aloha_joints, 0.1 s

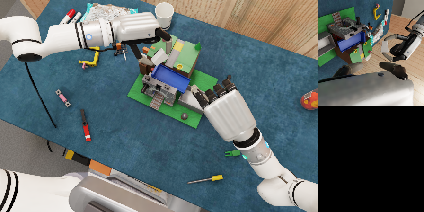R joints 46 -92 -7 -66 -109 109 -22, 335 -64 300, 47 70 -54, 2 60 80, 33, tips -4 70 126, -2 126 133, -9 86 77, -27 86 72, -46 90 69. L joints -43 -66 -30 -95 111 33 -35, 404 68 267, -19 -62 -76, 77 -58 28, 41, tips -2 65 135, 0 128 143, 10 86 85, 28 87 81, 46 93 78. Camera 132 -46 767, 28 11 -95, 39 -92 0
[-0.743, -1.148, -0.527, -1.652, 1.941, 0.568, -0.611, 0.43, -0.002, 0.065, 0.135, 0.000, 0.128, 0.143, 0.010, 0.086, 0.085, 0.028, 0.087, 0.081, 0.046, 0.093, 0.078, 0.810, -1.608, -0.129, -1.160, -1.898, 1.906, -0.388, 0.35, -0.004, 0.070, 0.126, -0.002, 0.126, 0.133, -0.009, 0.086, 0.077, -0.027, 0.086, 0.072, -0.046, 0.090, 0.069]

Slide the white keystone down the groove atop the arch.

[-0.806, -1.237, -0.463, -1.594, 2.061, 0.713, -0.678, 0.00, -0.002, 0.065, 0.135, 0.000, 0.128, 0.143, 0.010, 0.086, 0.085, 0.028, 0.087, 0.081, 0.046, 0.093, 0.078, 0.883, -1.717, -0.076, -1.005, -1.874, 1.878, -0.360, 0.43, -0.004, 0.070, 0.126, -0.002, 0.126, 0.132, -0.009, 0.086, 0.077, -0.027, 0.086, 0.072, -0.046, 0.090, 0.069]
